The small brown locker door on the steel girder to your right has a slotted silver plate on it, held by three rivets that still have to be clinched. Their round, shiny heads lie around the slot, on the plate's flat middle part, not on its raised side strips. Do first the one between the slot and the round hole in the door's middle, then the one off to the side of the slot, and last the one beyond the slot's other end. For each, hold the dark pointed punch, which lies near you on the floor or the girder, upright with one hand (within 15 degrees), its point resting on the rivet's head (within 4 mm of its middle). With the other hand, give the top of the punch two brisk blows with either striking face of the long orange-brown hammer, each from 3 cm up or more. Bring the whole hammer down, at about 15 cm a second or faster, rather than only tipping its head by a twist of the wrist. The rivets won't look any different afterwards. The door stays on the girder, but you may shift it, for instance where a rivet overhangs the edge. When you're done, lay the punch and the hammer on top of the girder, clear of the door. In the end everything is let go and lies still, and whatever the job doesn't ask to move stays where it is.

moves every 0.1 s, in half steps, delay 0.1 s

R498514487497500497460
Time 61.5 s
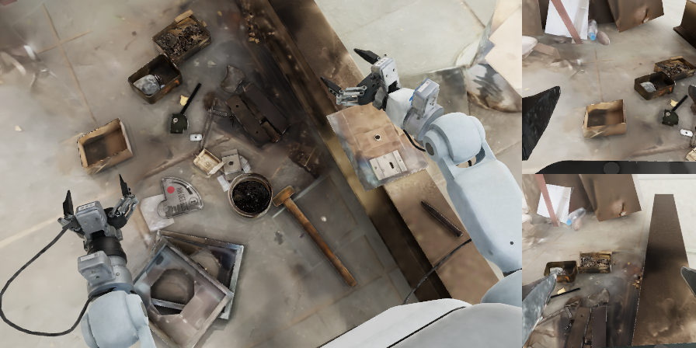C571 R544710389437528572575500566101e626696250 L418711324466527590594502534102e477705174

R497526472493500496460
R490562436487502489463
R486588407480502483483
R480600388476502484494
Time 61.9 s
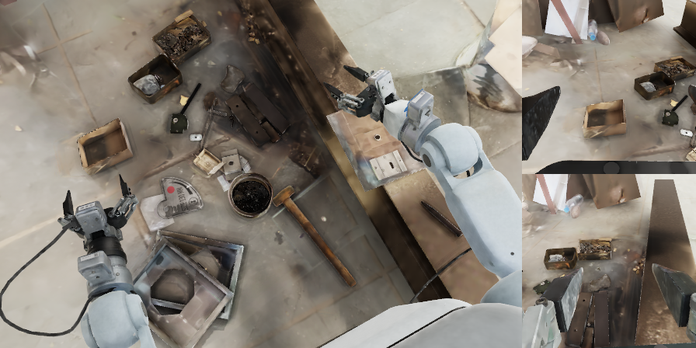C571 R544718381440537571576500565059e627695245 L418711324466527590594502534102e477705174

R483594391478502484500
R481598391477502482500e513482449
R483598391477502482500e512482458
R479596390476500484500
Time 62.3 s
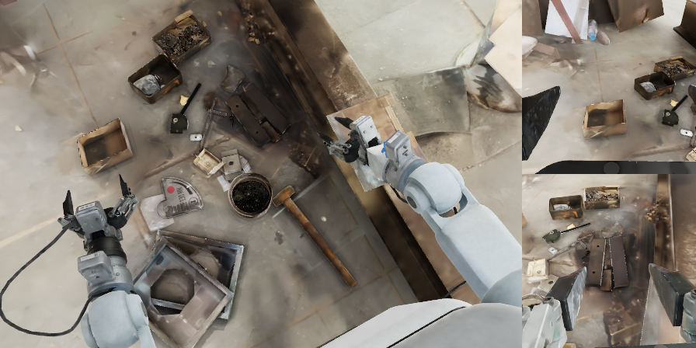C571 R542738360447555565578500563055e628692233 L418711324466527590594502534102e477705174

R482598389476500484500
R481596391478502482500
R481596391477502482500
R481600393476502484500e491500482
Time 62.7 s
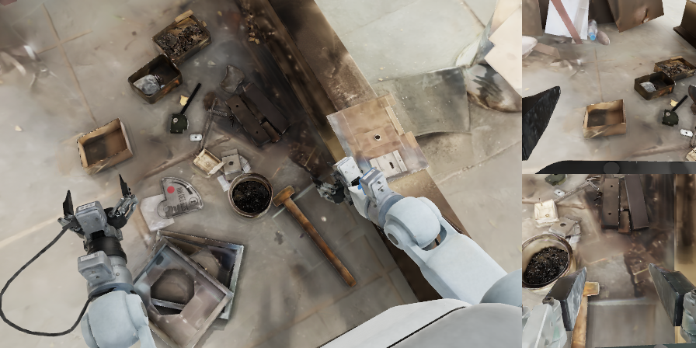C571 R539758339457571556579500561055e627691226 L418711324466527590594502534102e477705174

R485604400480502485500e492502491
R489612418483500488500
R491614438486500491500
R497598470493500496500
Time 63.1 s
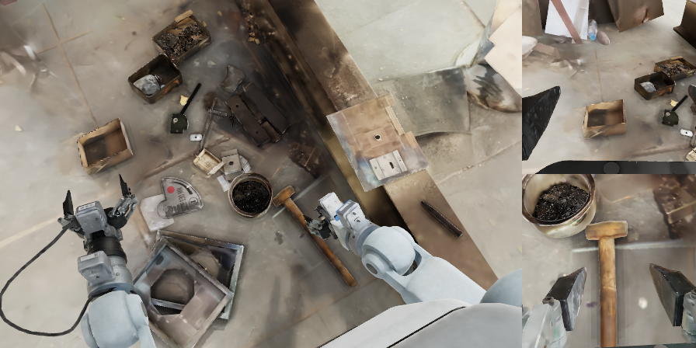C571 R537781320465582545580500560055e624692224 L418711324466527590594502534102e477705174

R497582484497500497500e495514528
R501556496e503508530
R499536497
R499514502
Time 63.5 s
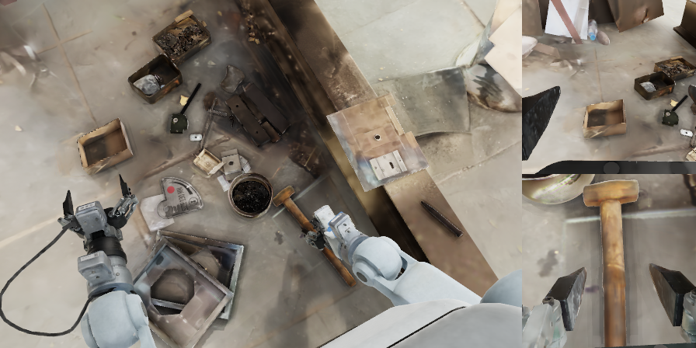C571 R536792318466583544580500560055e622694226 L418711324466527590594502534102e477705174

R500506500
hold
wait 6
R497504501
R496510501
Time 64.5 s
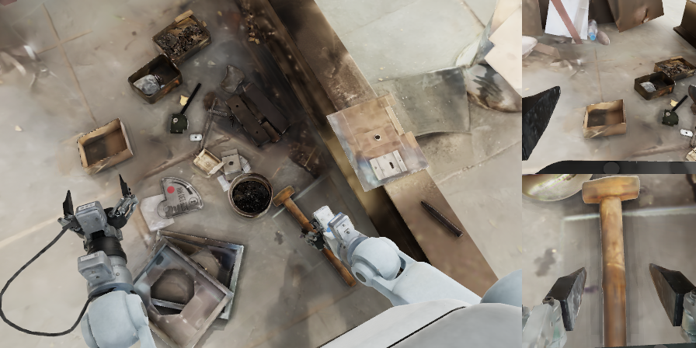C571 R536794318466583544580500560055e621695227 L418711324466527590594502534102e477705174

R493514502500502500500
R494516500
R495514503e504504520
R499508502e511500523
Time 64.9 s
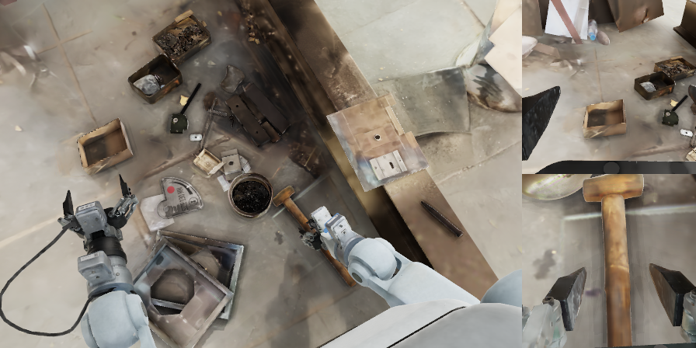C571 R535797318467583544581501559055e620696228 L418711324466527590594502534102e477705174

R499508502
R496512499
R497516501500502500500
R496516501
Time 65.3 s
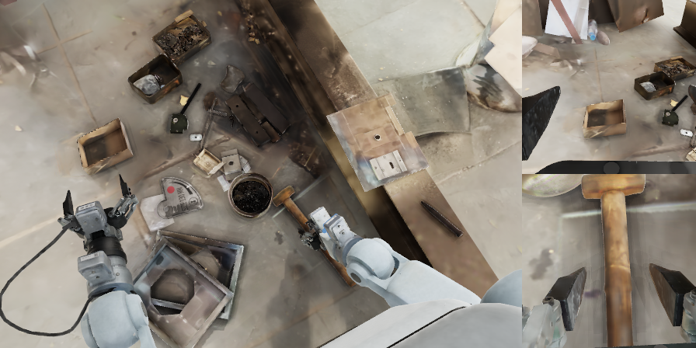C571 R535798319467583545580500559055e621696231 L418711324466527590594502534102e477705174

R497516501e503504518
R500510500e508500520
R502510501500500500485
R498512499498500499485
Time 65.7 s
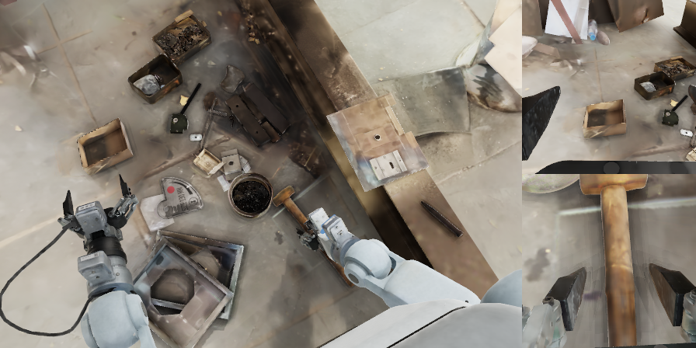C571 R534801319467583545581500559051e621697233 L418711324466527590594502534102e477705174

R500516500498500499489
R498516499
R499518497
R499510497
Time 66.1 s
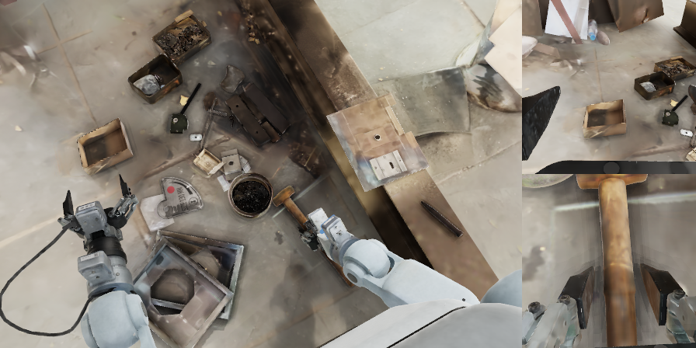C571 R534804319467583545581500559041e620698234 L418711324466527590594502534102e477705174

R498506499e506500515
R498508499e506500515
R503512499
R500500500
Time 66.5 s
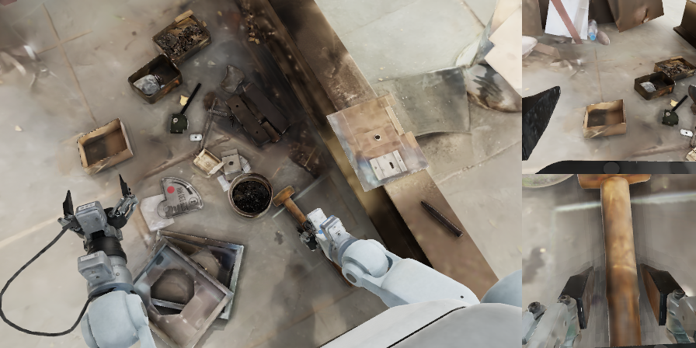C571 R533804320466583545581501559041e620698236 L418711324466527590594502534102e477705174

R500500500500500500500
hold
hold
R501500498
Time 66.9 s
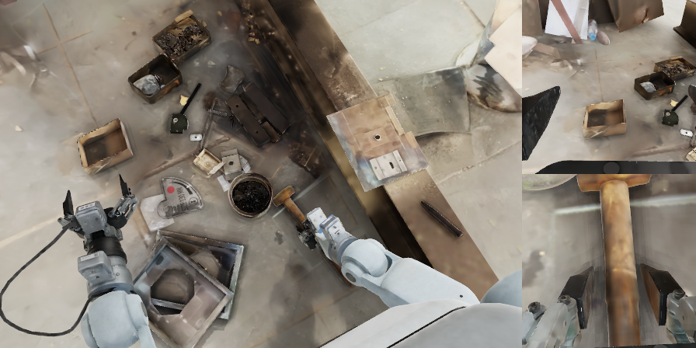C571 R533804320466582545581501559041e620698236 L418711324466527590594502534102e477705174

R501498498
R501498498500500500460
R501500498500500500460
R503500499500500500471
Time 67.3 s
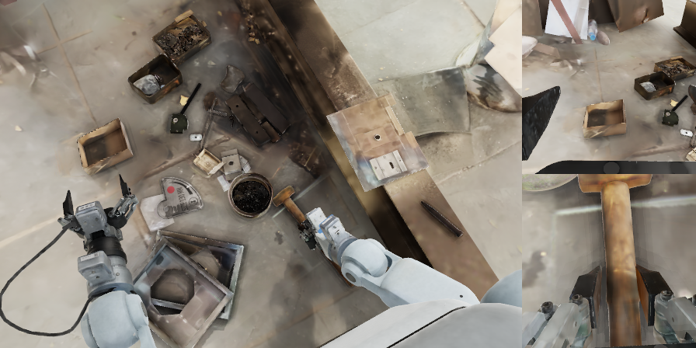C571 R533804320466582546581501559026e620698236 L418711324466527590594502534102e477705174

R501500498500500500477
R501500498500500500477
R501500498500500500477
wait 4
R507482498 L512500502500502494460
R512464496 L523500501501504485460
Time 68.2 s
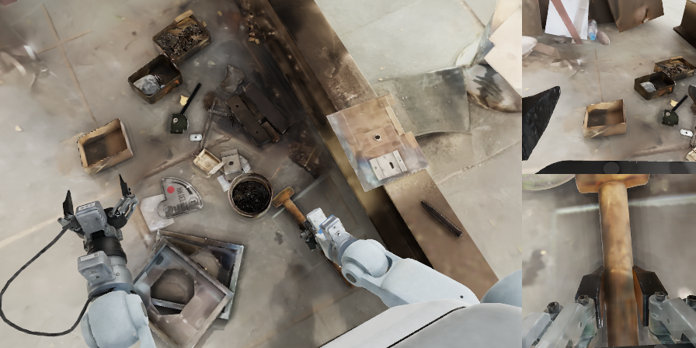C571 R533804319467583545581501559023e621697235 L419712324467528590594502534097e476705173

R516410501499502508490 L549494504502510469464e482496492
R516364508498504514490 L570492506502512456483e477496492
R496348524494510532490 L580492507500514454494
R469352536489514547490e545462498 L585492509501516452500
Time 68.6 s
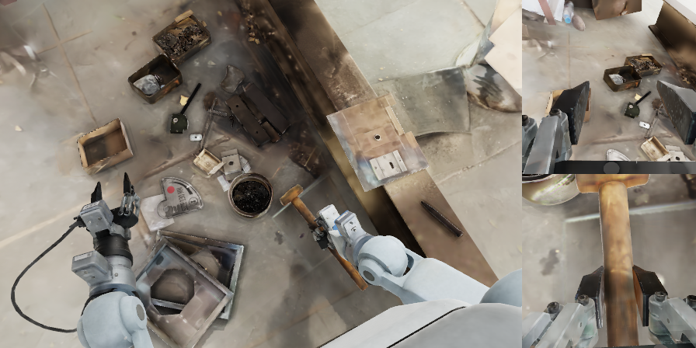C571 R536784318460582541582512556023e630690232 L432712325484535592593473526057e475705173

R460372546487516551490e531476508 L579488509503516453500e499504508
R456386551487516551490 L575488508503514453500e482500503
R449392546484518554490 L576494506500514454500
R453392548484518554490 L580496507499514451500
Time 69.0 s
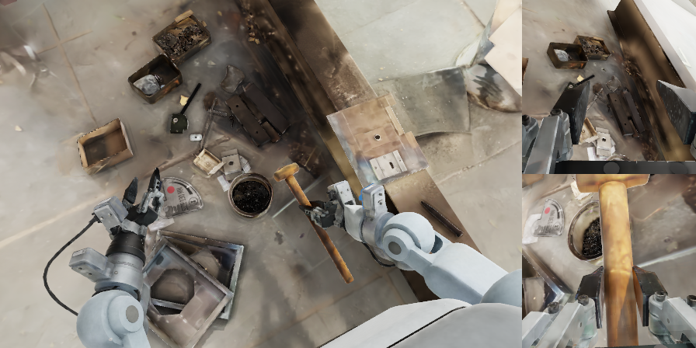C571 R528765323439569538578544544023e634687231 L447710327505535594582445517056e474705174

R453392546486518554490e499504510 L578498507499516451500e451490490
R453392548486518554490e501506517 L580500507500516454500e458492494
R453394546484516554490 L580502507500514454500
R451394545484518554490 L582502508499516451500
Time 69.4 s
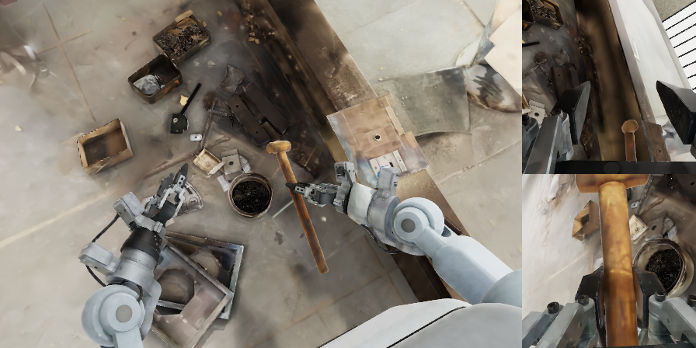C571 R517742331419544540556579524023e632689231 L466709328529527592555417508056e468704174

R453394548484518554490e468526506 L582498508500516449500e480498508
R451392545484516556490e470524513 L578502507499516451500e479498508
R455400542486516550490 L576504506500514456500
R455406536486514548490 L571504507499512458500
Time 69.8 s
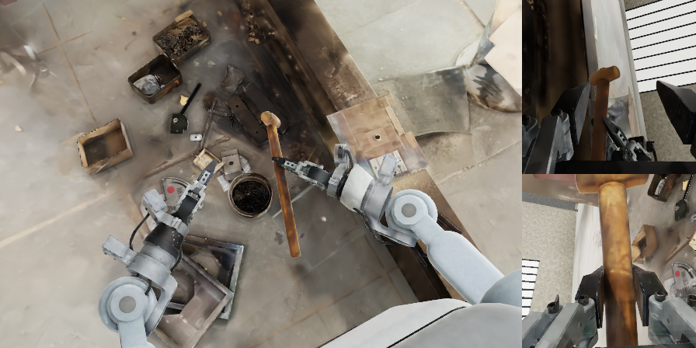C571 R507723339413519546525597507023e625694231 L482708330546513588523403502056e466704176

R463420530491512539490e470520509 L559502507499510466500e482500511
R472432527494510532490e484514516 L547502505501510473500e466494508
R479454514495504522490 L531504502501508484500
R484464510497502516490 L521506501499504489500
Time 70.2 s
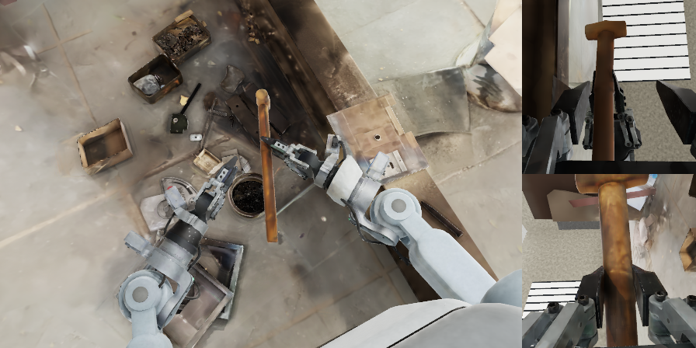C571 R501711343414503551503600499023e620697231 L492708331553502585502400501056e463704177

R493476508499502508490 L508502501e473494499
R496482505e505500510 L504500501e471492499
R497486503e509498511
R495484503
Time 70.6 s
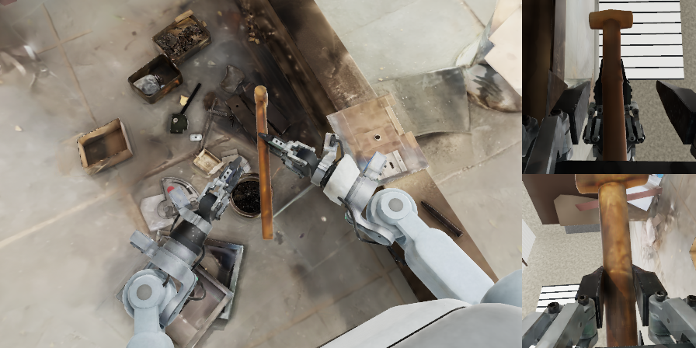C571 R501711344415502552501600498023e619698232 L493708331554501584500400501056e461703178

R495482503
R496482505
R499486504
R499492502
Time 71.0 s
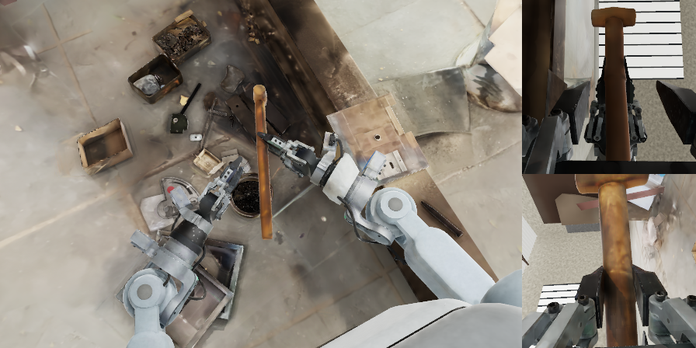C571 R500709344415501552500600498023e619698232 L493708331554501584500400501056e461703178

hold
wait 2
L519500500
L540500501500496500500
L563500500500494500500e501496490
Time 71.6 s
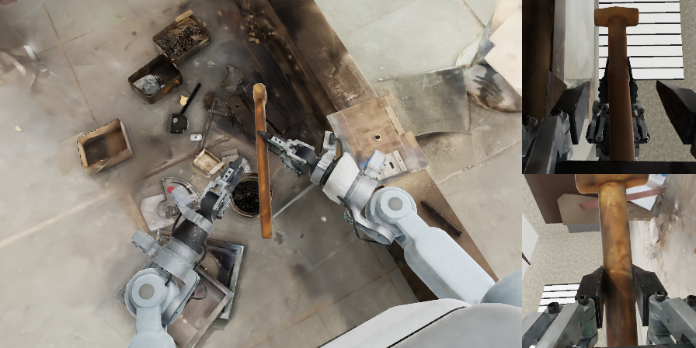C571 R500709344415500552500600499023e619698233 L495708331552501585500400501056e461704177

L577498498498496499500e492496491
L563498495500500500500
L543494497
L517500499500498500460
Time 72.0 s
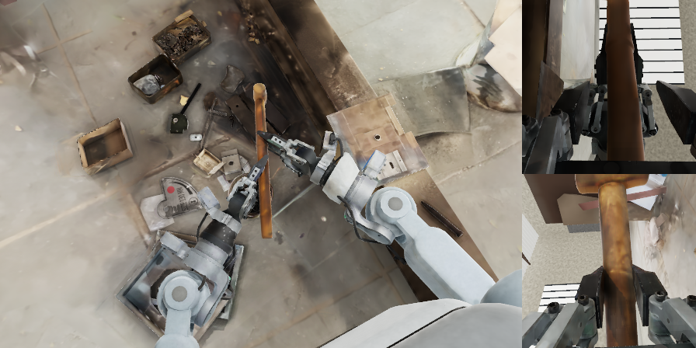C571 R500709344415500552500600499023e619698233 L506708332550501587500400501056e462703176

L507500498500498500460e488496498
L503500499500500500460e484496499
L503500499500502500473
L503498499500502500478
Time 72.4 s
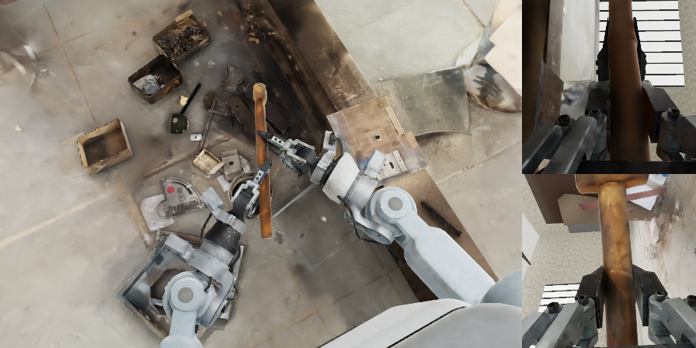C571 R500708344415500552500600499023e619698233 L507708332549501587500400501023e461703176

L503498499500500500478
L503500499500500500478
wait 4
R500502500500500500526
R500502500500500500526
R500502500500500500522
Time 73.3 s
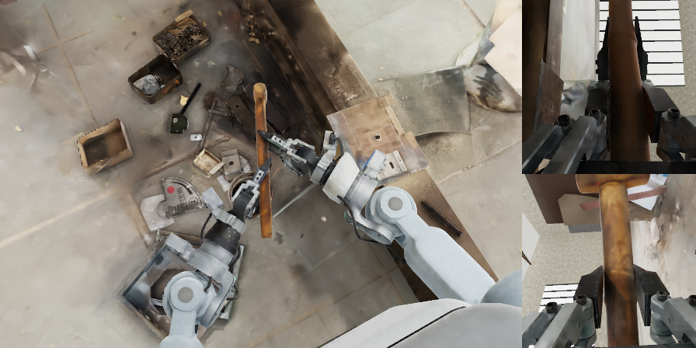C571 R500708344415499552499600499042e619698233 L508709331550502587500400502023e461703176

R501506498499500497506 L495494503
R501506498 L495492503
L495494503
R502504501 L497494503
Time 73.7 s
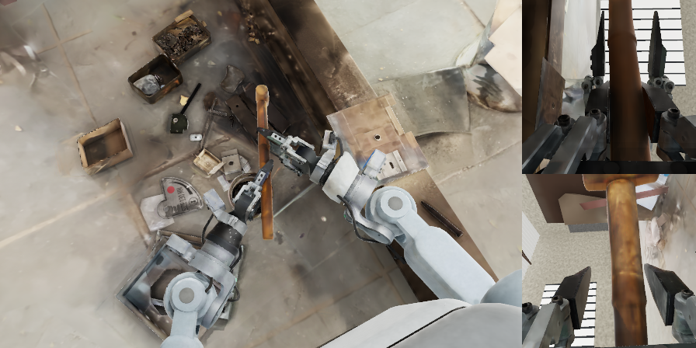C571 R500708344415500552499600499047e619698233 L508709331550502587500400502023e461703176

R518504496 L489496501
R537504491 L479496499
R581506478491506497500 L454498498
R616510469479510493500 L434500495e440478497
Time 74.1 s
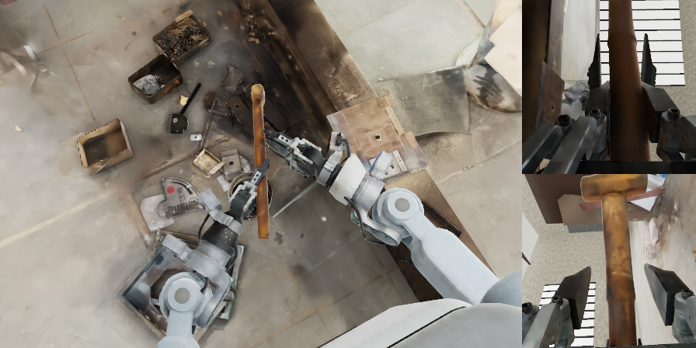C571 R508708343416502553500600497047e624693228 L504708331550501587499400501023e458702176

R615518464467516485500e568420428 L422502495e427472497
R599518467458520480500e551426435 L423504496
R585512467456520481500 L429498493500504500490
R583510471456520481500 L424496494
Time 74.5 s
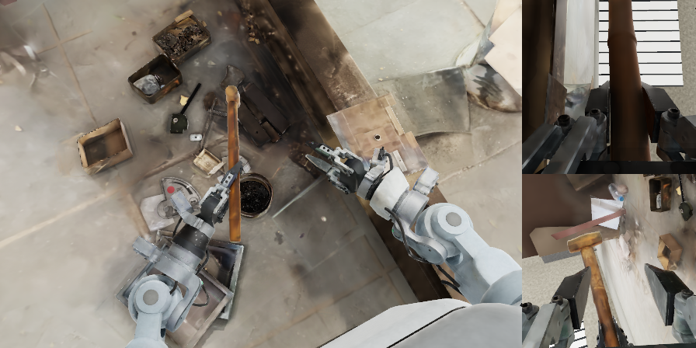C571 R527713337423525559508595471047e634681217 L491707329551501586499400501023e448698175

R585512471456520481500 L425496496499502502490e430460502
R583510473456520481500 L432496496e423454504
R585512473456520479500 L446498497499504504490
R584510475456520479500 L461500496
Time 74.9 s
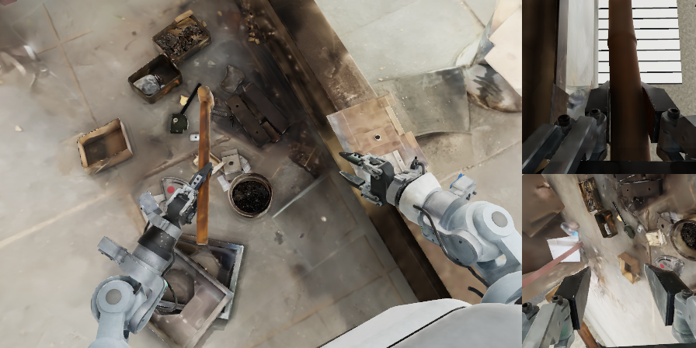C571 R547718330440558555514575435047e640672213 L476706328553501585500400501023e435690175

R584510475456522481500 L472500497
R583510479458520482500 L477500499e458470505
R582510481458520480500 L489500501e455466508
R584512481458522480500e517514563 L498504499
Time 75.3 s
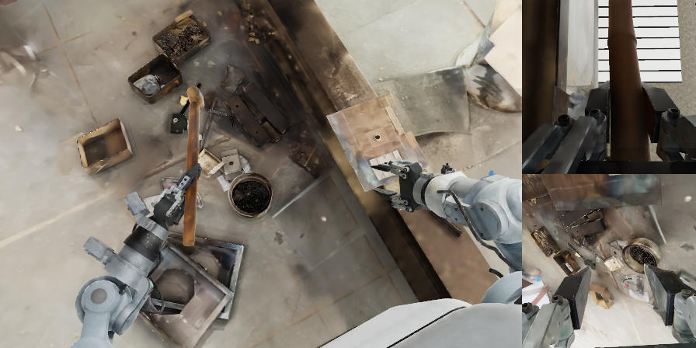C571 R562722324455580540511550414047e644670218 L472705328553501585500400501023e431687176

R587516478461528485500e506512538 L503504499
R590520477463534490500
R586528469473542499500 Le477482507
R582534468484550505500 Le472478508
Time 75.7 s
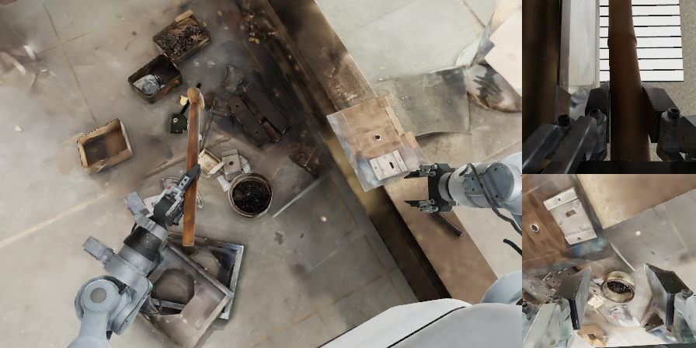C571 R580726319470592524495524403047e645671223 L472705328553501585500400501023e428685176

R577538458489556509500
R574536461494556511500
R567534463496552511500
R564532466495548509500e413516425 Le479482508
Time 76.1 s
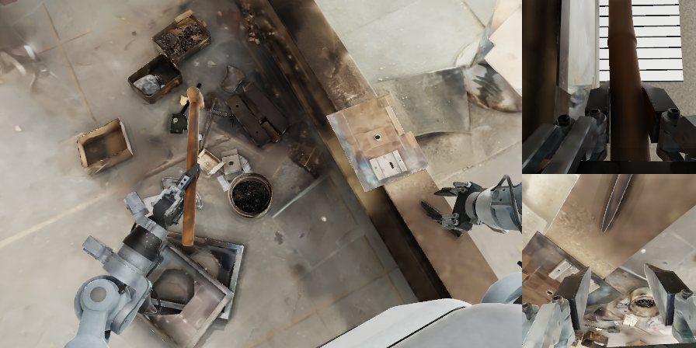C571 R596733312474592530454515413047e632672203 L472705328553502585500400502023e425682177

R552526471496538507500e426518448 Le476480509
R539520479497532508500
R525512489498522506500
R516508495499514504500
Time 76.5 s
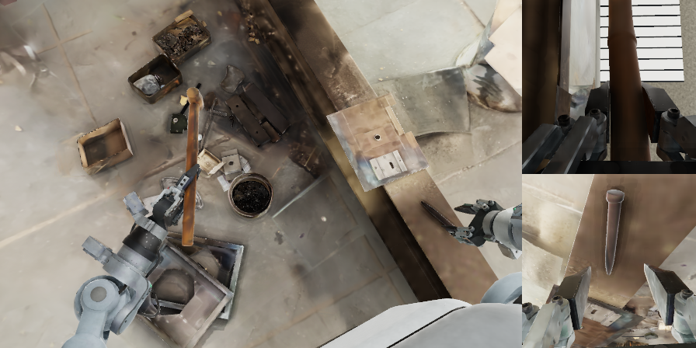C571 R605738307477592533435510425047e620674194 L472706328553502585501400502023e423680178

R506502500
Le488490504
Le490490505
hold
